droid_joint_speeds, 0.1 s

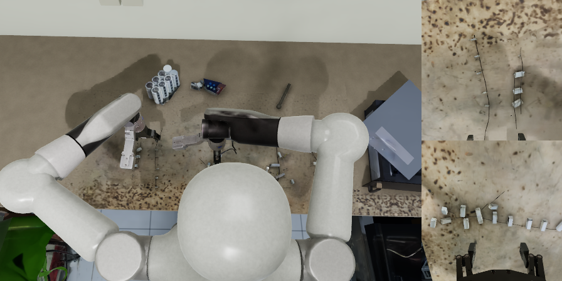R joints 104 9 -113 -91 67 67 32, 360 13 118, 2 -3 -100, 100 2 2, 68. L joints -102 55 116 -93 24 -52 -55, 422 278 117, 4 -5 -100, 7 100 -4, 69. Camera -10 37 1220, 36 0 -93, 2 -100 1

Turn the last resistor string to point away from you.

done
